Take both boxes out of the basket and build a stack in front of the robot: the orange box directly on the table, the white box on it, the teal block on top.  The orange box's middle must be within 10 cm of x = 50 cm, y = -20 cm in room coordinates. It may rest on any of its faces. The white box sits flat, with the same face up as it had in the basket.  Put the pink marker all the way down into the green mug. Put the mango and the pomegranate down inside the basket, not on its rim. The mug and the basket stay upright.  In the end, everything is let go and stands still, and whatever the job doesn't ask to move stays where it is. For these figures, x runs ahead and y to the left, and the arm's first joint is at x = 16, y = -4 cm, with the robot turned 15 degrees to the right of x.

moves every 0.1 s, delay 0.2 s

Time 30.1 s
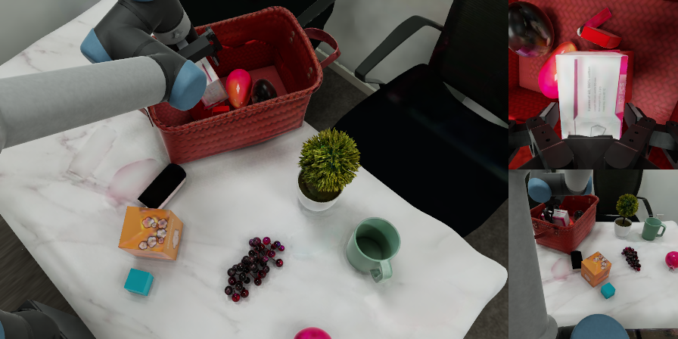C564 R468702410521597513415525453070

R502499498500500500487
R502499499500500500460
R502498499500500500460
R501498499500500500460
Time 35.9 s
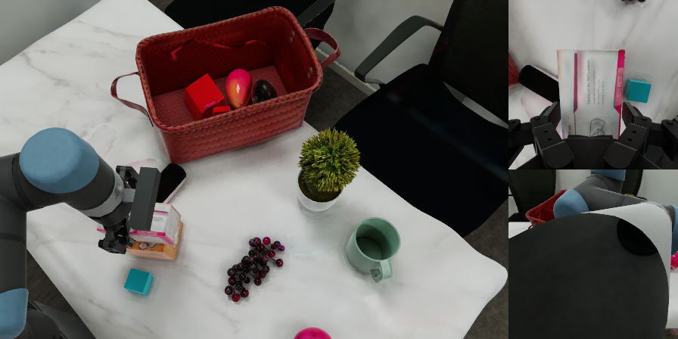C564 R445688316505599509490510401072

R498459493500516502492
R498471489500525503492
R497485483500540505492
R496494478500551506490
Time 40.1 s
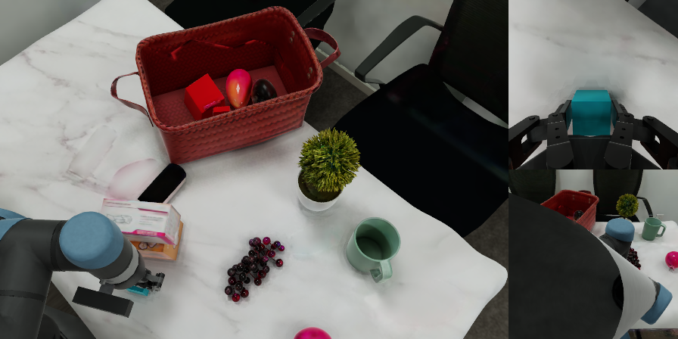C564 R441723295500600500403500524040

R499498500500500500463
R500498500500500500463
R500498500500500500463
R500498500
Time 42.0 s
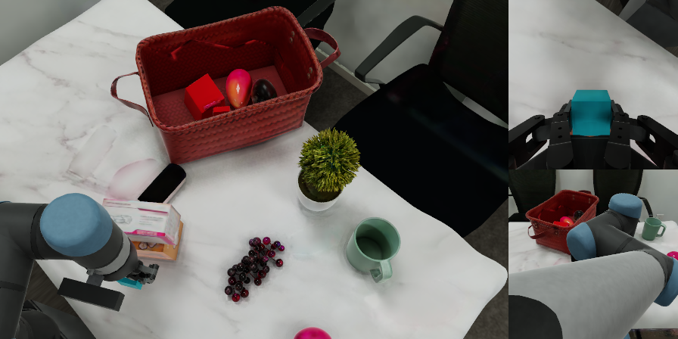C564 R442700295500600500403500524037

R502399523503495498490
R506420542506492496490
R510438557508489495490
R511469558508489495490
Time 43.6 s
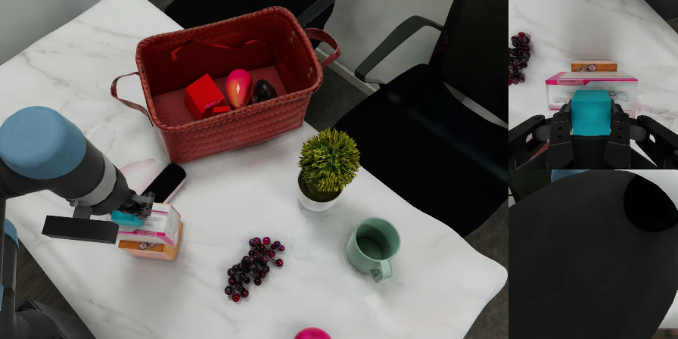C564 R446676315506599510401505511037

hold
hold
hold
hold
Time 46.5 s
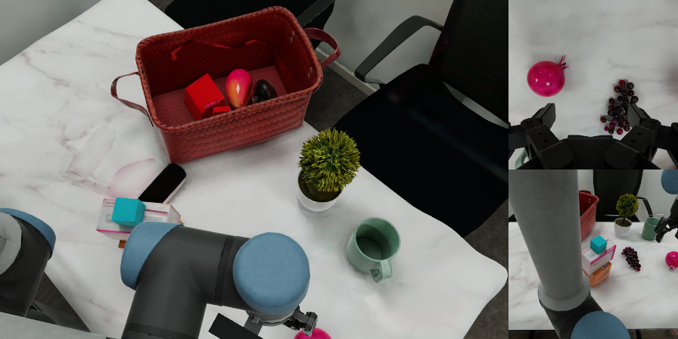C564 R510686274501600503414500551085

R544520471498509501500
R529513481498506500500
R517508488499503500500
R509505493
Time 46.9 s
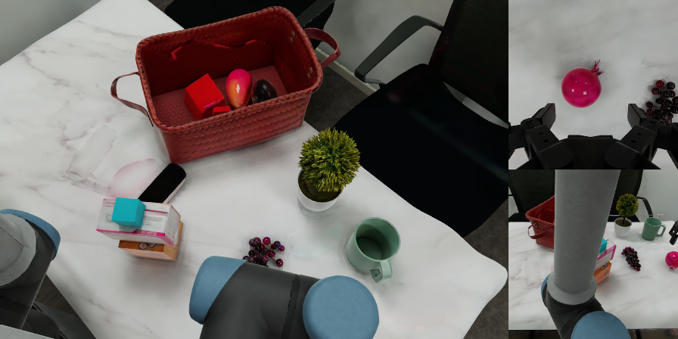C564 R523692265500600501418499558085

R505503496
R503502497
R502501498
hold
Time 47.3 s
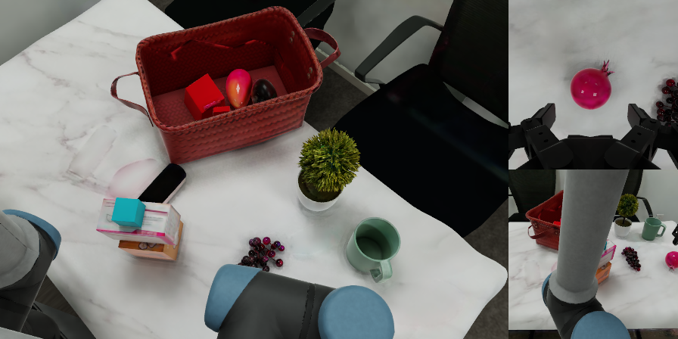C564 R525693264500600501419500559085

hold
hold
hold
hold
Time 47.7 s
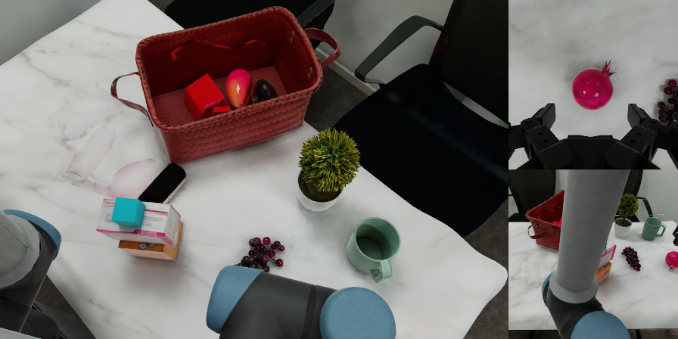C564 R526693263500600500419500559085

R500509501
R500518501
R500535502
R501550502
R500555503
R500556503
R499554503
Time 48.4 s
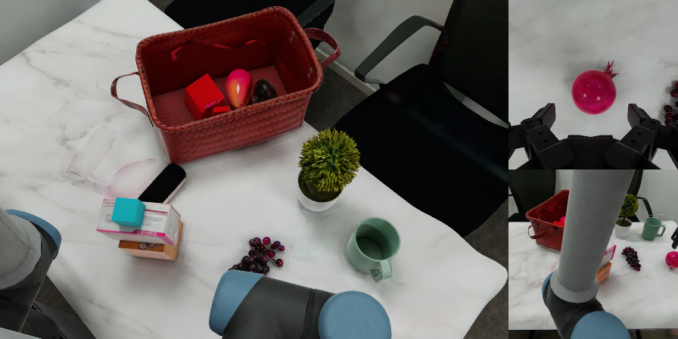C564 R526701263500600500419500559085

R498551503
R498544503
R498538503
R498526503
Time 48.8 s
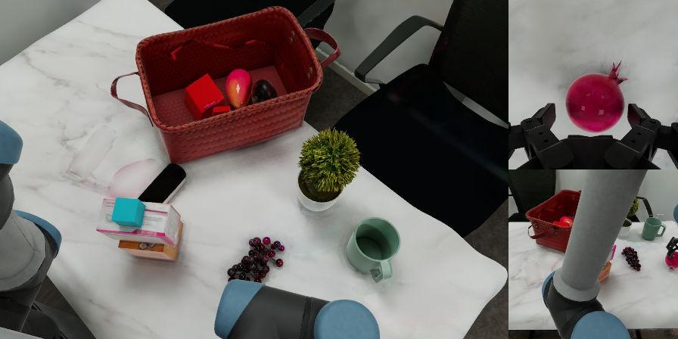C564 R527714263501600500419500559085

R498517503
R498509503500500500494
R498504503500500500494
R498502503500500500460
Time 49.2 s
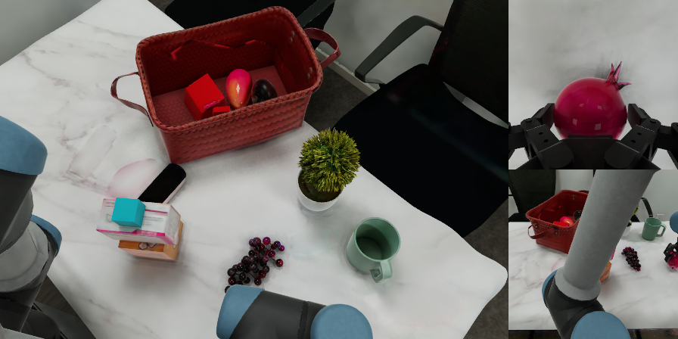C564 R527720263501600500419500559085

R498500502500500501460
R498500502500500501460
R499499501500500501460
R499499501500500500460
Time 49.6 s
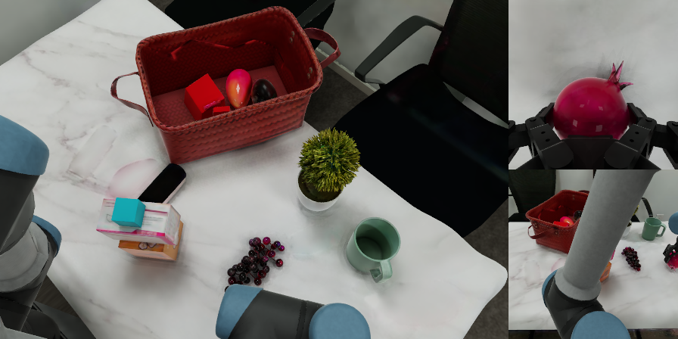C564 R526720264501600500419500559077

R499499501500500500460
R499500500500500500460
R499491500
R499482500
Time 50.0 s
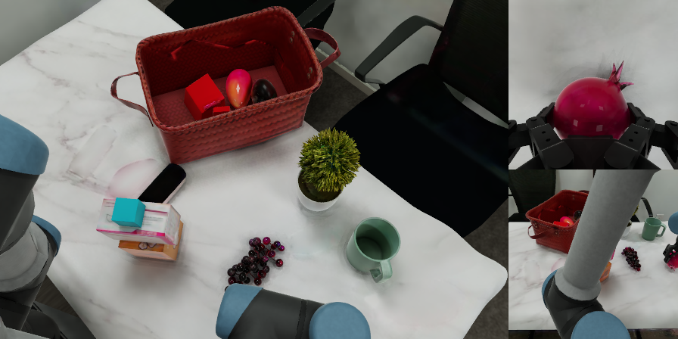C564 R526720264501600500419501559077

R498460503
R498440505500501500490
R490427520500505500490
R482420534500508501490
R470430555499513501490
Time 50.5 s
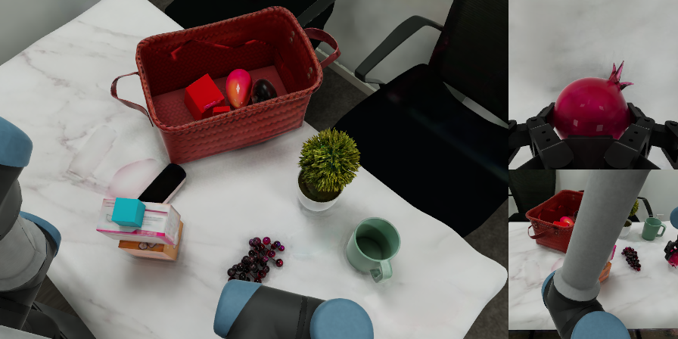C564 R525711265500600500420500560077

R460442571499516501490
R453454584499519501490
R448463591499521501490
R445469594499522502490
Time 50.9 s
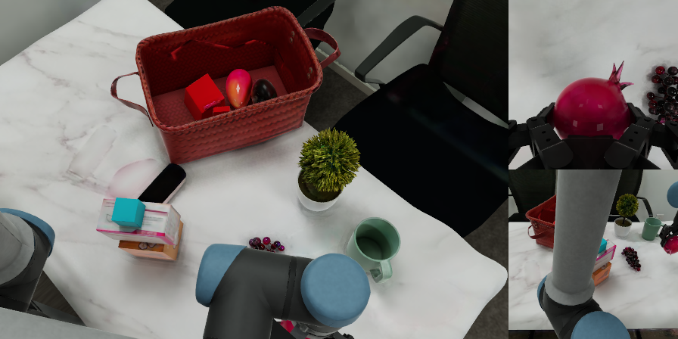C564 R518696278499600499427499568077

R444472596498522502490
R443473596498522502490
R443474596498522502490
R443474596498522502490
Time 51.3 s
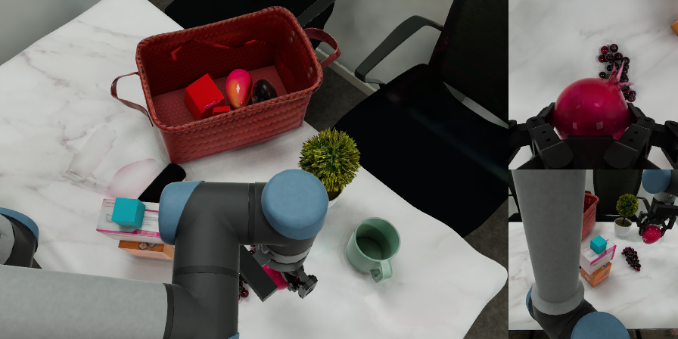C564 R506689301497600499440499580077

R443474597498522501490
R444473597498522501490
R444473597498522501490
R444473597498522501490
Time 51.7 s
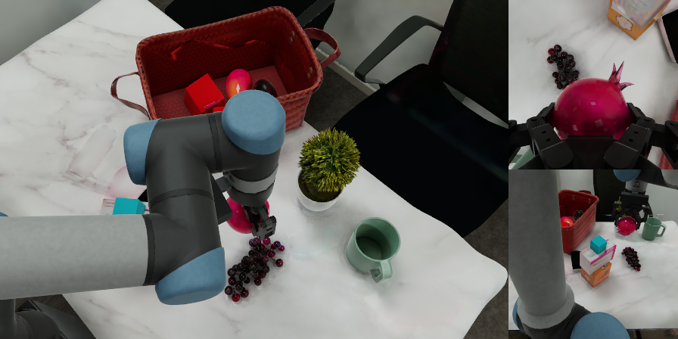C564 R492684324495600497456500590077

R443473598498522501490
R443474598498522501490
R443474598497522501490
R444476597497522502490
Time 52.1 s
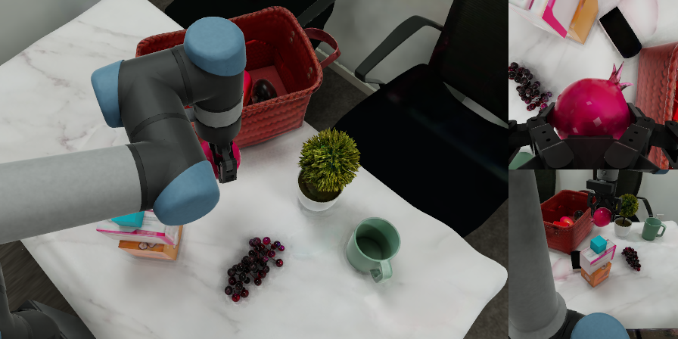C564 R479678348493600497473501596076

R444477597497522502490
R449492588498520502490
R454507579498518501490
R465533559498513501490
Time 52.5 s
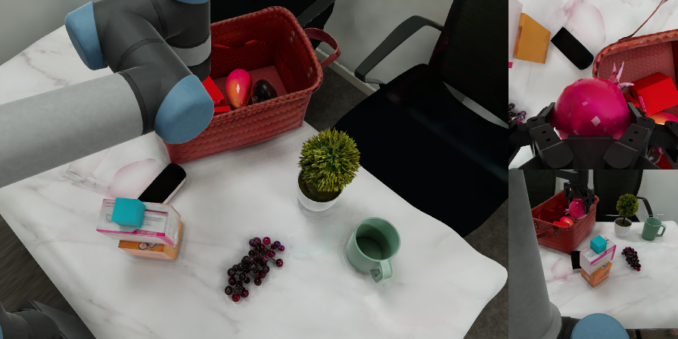C564 R466673371492600496491504600077

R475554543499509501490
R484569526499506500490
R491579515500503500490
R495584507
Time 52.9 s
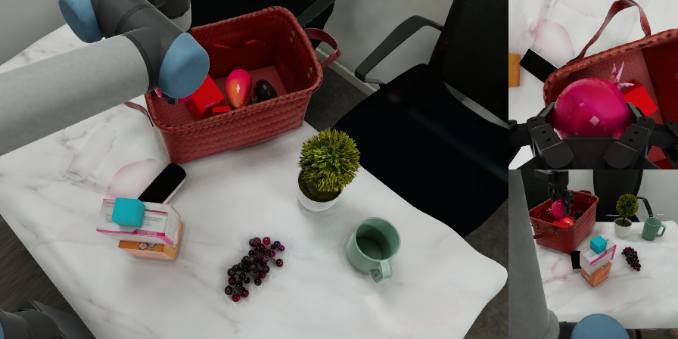C564 R458682385490599495502505600077

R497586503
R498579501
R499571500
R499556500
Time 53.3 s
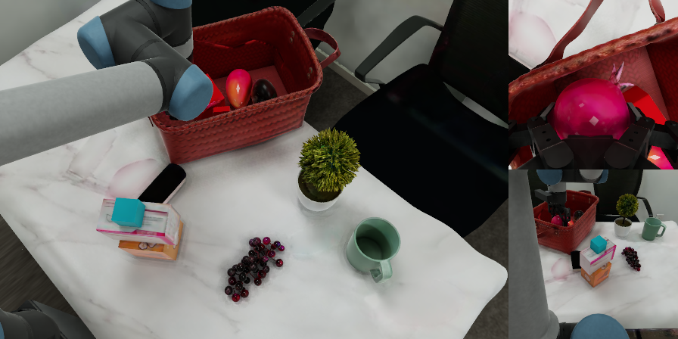C564 R457702387491599495503505600077

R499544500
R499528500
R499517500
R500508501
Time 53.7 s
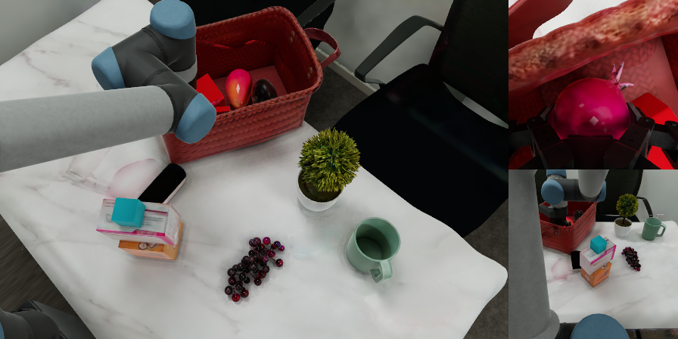C564 R457715386491599495503505600077

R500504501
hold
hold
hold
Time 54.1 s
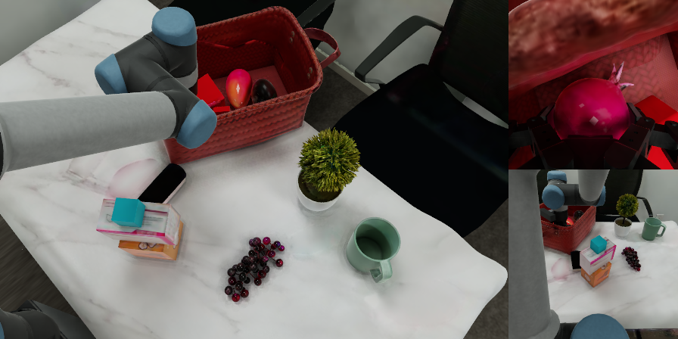C564 R456718386491599495503505600077

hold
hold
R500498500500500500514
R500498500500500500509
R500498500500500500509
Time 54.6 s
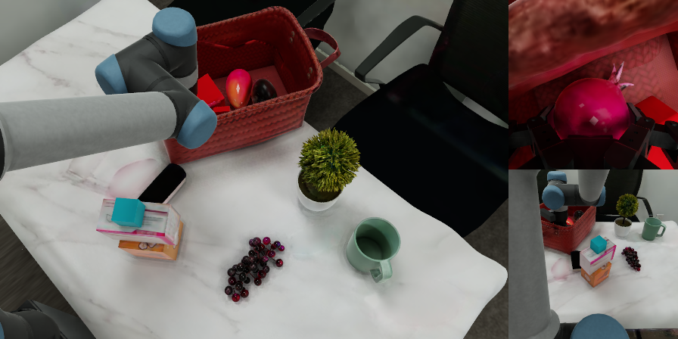C564 R456718387490599495503505600077

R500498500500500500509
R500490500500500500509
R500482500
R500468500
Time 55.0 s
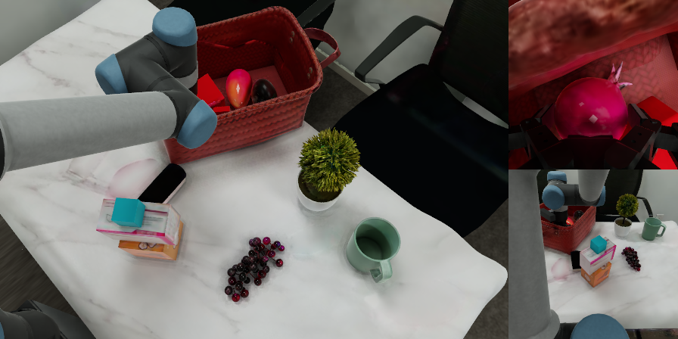C564 R456718387490599495503505600085

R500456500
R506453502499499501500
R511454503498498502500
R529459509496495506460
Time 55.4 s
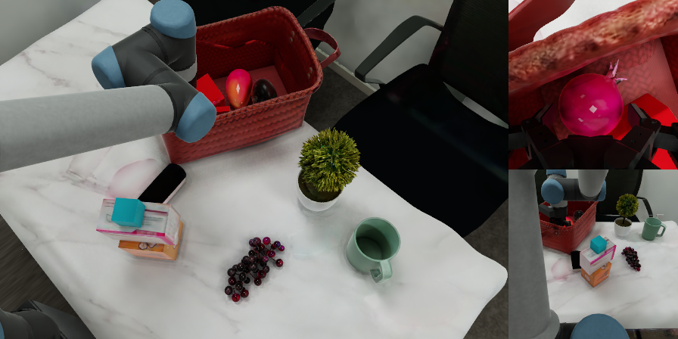C564 R456710387490599495503506600085

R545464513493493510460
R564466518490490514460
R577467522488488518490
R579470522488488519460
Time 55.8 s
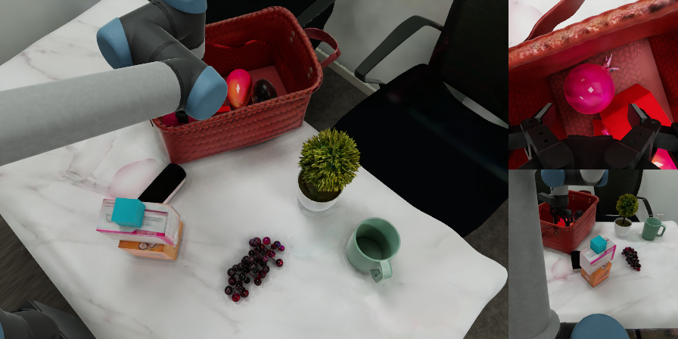C564 R462701389486599491499509600080

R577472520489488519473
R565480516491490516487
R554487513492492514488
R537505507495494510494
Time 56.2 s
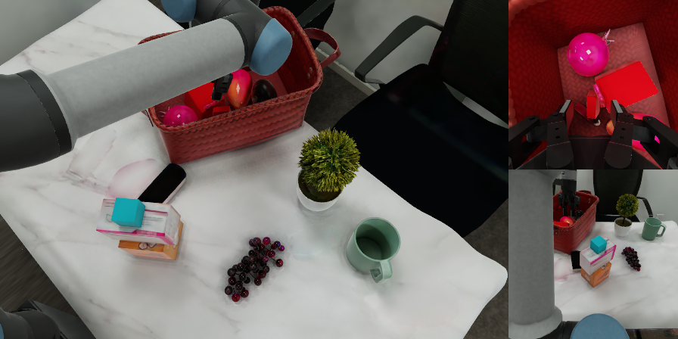C564 R482693395472594479486518597039

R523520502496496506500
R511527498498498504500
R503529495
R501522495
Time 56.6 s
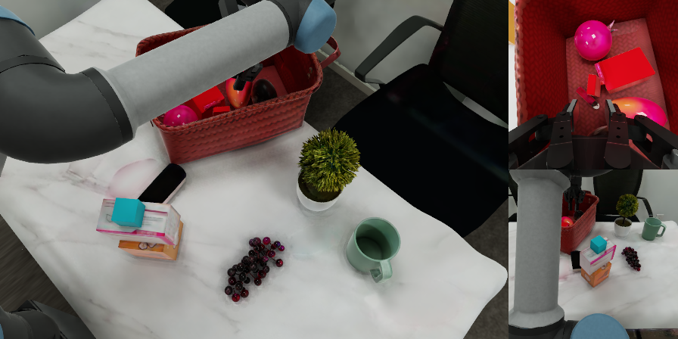C564 R490693398466590474480520596032

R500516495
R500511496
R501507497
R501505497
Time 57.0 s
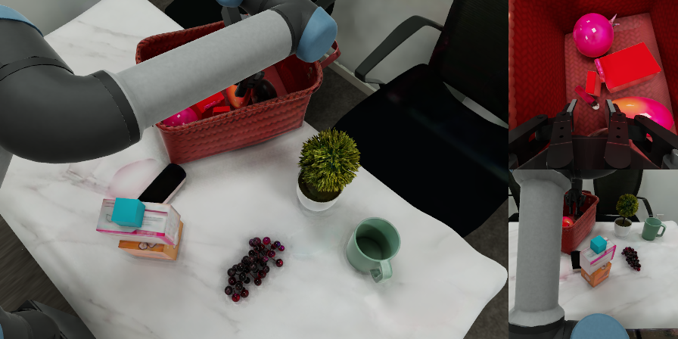C564 R489698397465590473479521596032

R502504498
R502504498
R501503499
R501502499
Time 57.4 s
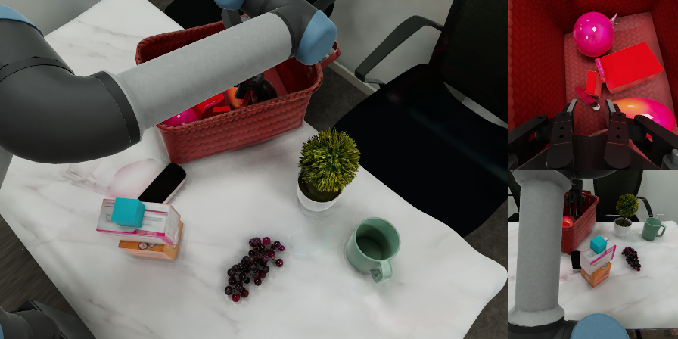C564 R490698396465590473479521596032

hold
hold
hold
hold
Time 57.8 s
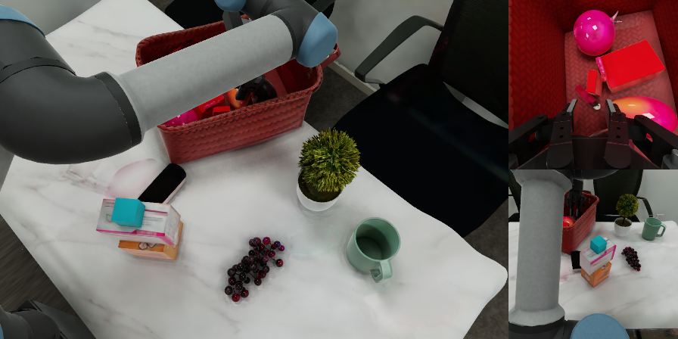C564 R490699396465590473479521596032

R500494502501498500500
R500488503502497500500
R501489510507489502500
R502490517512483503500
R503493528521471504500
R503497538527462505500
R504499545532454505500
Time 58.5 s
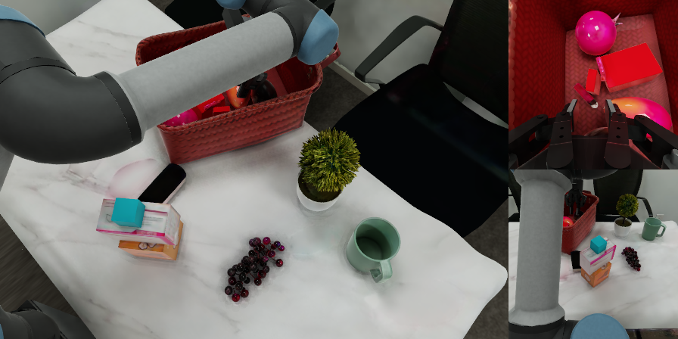C564 R491697398465591475470514594032

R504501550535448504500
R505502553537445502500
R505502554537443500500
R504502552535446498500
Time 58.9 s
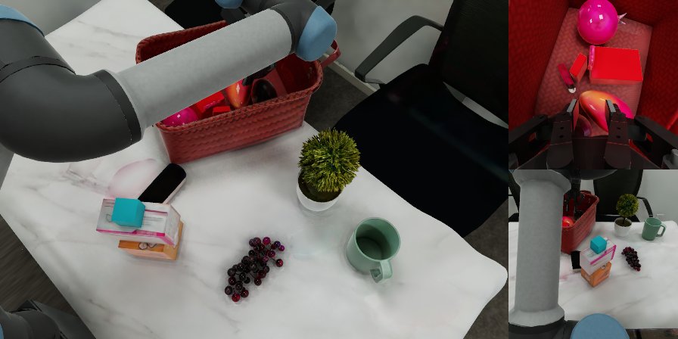C564 R492698408468594488437489577032

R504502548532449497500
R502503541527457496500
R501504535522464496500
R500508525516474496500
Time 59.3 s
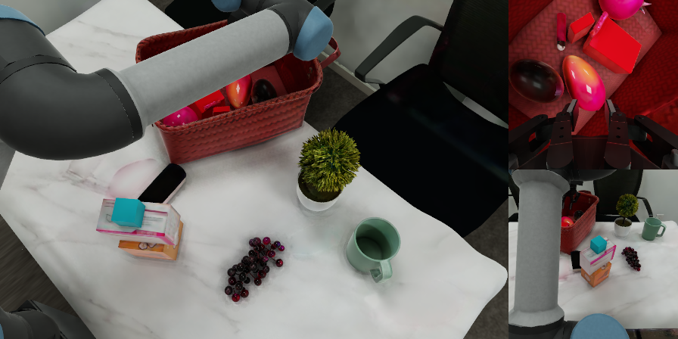C564 R494698420472596502411473536032

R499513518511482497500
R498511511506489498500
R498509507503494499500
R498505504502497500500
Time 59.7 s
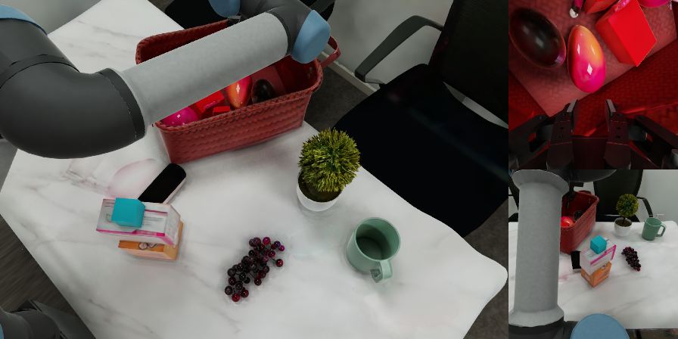C564 R494701425474596509405473514032

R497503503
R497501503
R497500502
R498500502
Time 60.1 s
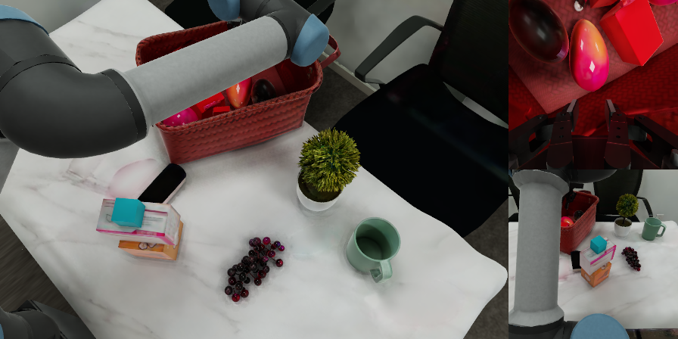C564 R494702426474596509404473511032

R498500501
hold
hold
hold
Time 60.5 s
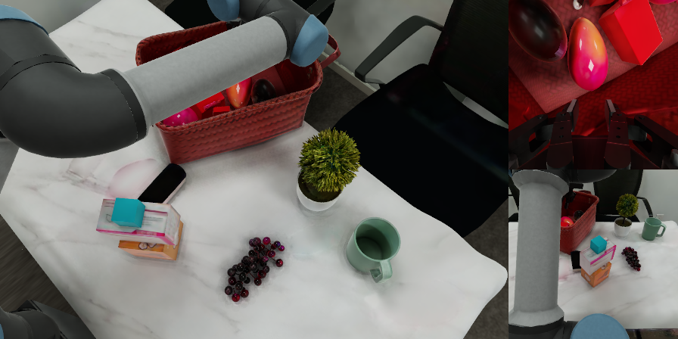C564 R494702426473596510404472511032

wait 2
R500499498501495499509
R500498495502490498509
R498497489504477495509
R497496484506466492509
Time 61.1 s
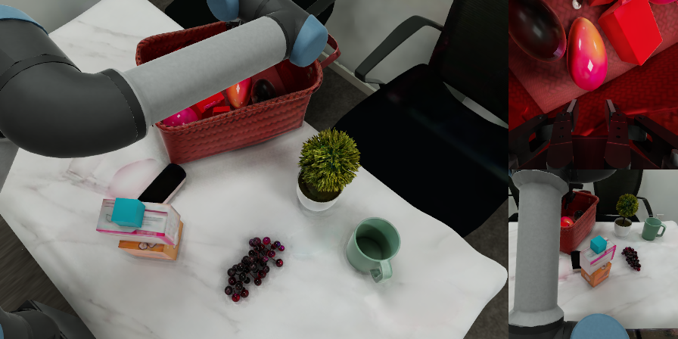C564 R493702426473596509404472509032

R495494478508454490500
R494493474509445489500
R493492471509438489500
R493492470509435489500
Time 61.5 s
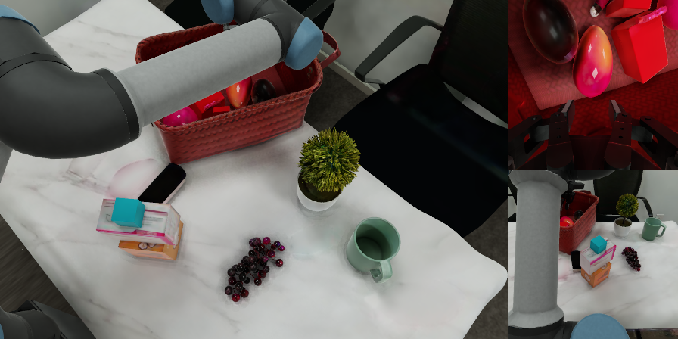C564 R492702422477597507405479479041

R493492469508433489500
R493492468507432489500
R493492468506431490500
R493492468505431491500
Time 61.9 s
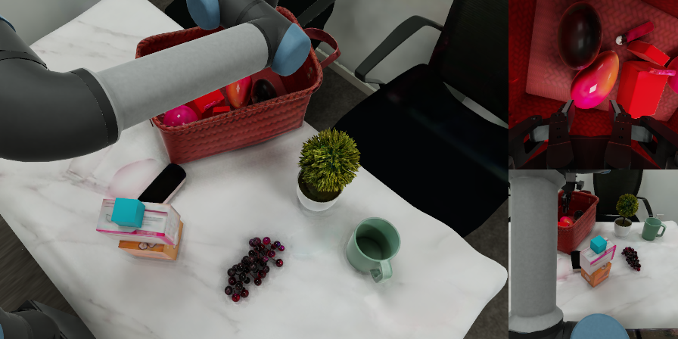C564 R491701415483598503428490431041

R492492468504430492500
R492491468503430492500
R492491468501430493500
R492491468500430493500
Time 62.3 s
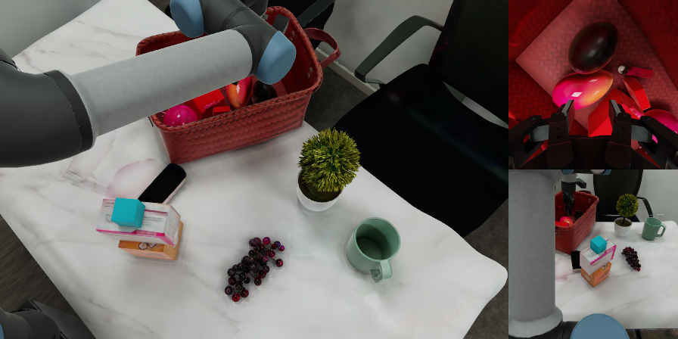C564 R489700408489599499478497403041

R493492468499431494500
R493492468498431495500
R493492468497431496500
R493492468495430497500
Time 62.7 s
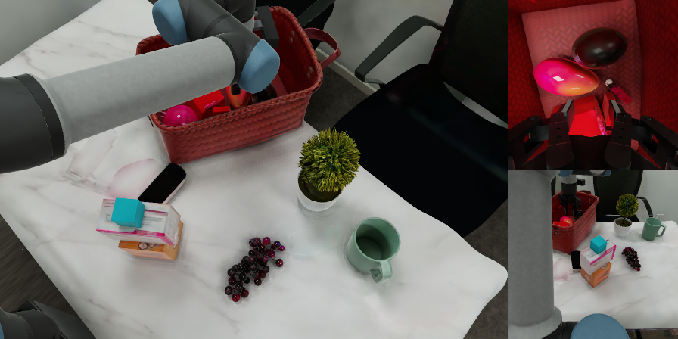C564 R487699400496600495535497406041

R492492468494430497500
R492492468493430498500
R493492470493434498500
R493492472492438499500
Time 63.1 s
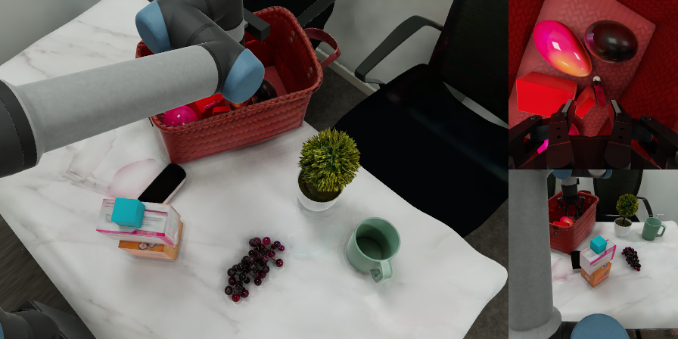C564 R485698393503600491581492441041

R494499476493448499500
R495505479493456500500
R497520485495469500500
R498533490496479500500
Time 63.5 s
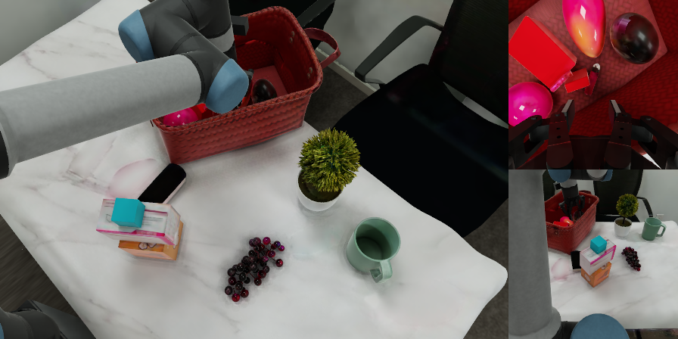C564 R483697386509599487599490487041

R499535494498488500500
R500535497499493500500
R500525498499497500500
R501517499
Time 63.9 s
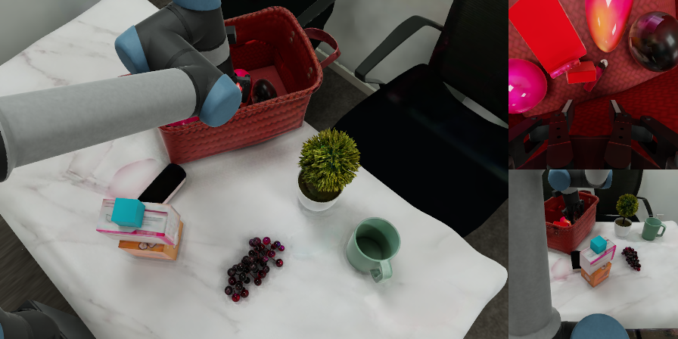C564 R482704384511598486599490504041

R501509499
R501505499
R500503499
R500502499
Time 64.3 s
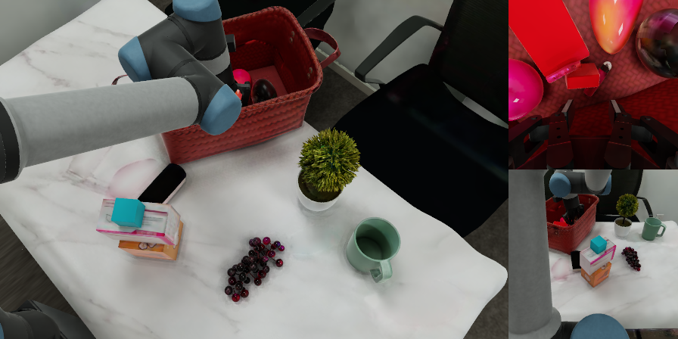C564 R482708384511598486599490505041

hold
hold
hold
hold
